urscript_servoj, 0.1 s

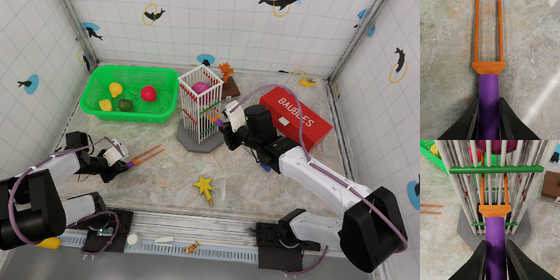R joints 35 69 42 -6 -9 -4, 292 -71 181, 60 59 -54, 70 -71 -1, 18. L joints 20 66 18 -29 33 67, 194 278 18, 38 -45 -80, -76 -65 0, 17. Camera -156 -47 829, 52 2 -85, 8 -100 2
servoj([0.6157, 1.2091, 0.7324, -0.1099, -0.1564, -0.0734]) # right
rq_move(208) # right
servoj([0.3548, 1.1488, 0.3203, -0.5118, 0.5835, 1.1614]) # left
rq_move(209) # left

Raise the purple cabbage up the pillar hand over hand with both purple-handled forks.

servoj([0.6198, 1.2431, 0.8854, -0.4027, -0.1388, -0.0939]) # right
rq_move(255) # right
servoj([0.3544, 1.1488, 0.3200, -0.5111, 0.5835, 1.1600]) # left
rq_move(255) # left
